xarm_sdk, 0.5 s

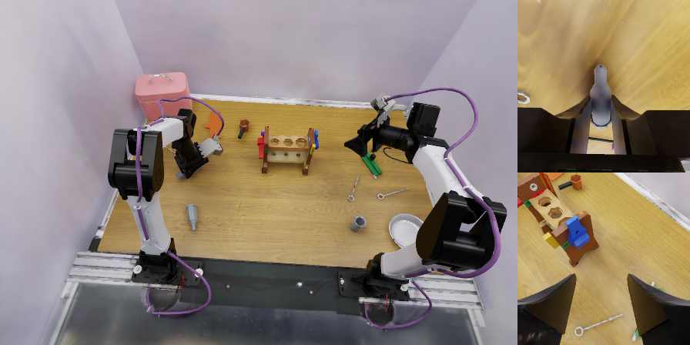R 397 -241 203, 60 70 -38, 76 -65 0, 69. L 347 310 14, 7 -10 -99, -85 -52 0, 24. Camera -171 36 843, 54 2 -84, 6 -100 2
right.set_servo_cartesian([396.8, -241.3, 203.4, -179.4, -67.9, 48.6])
right.set_gripper_position(680)
left.set_servo_cartesian([347.1, 310.2, 14.2, -179.9, -7.1, -58.8])
left.set_gripper_position(231)

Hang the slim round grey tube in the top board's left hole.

right.set_gripper_position(467)
left.set_servo_cartesian([349.8, 295.8, 60.4, -177.1, -5.5, -61.7])
left.set_gripper_position(0)
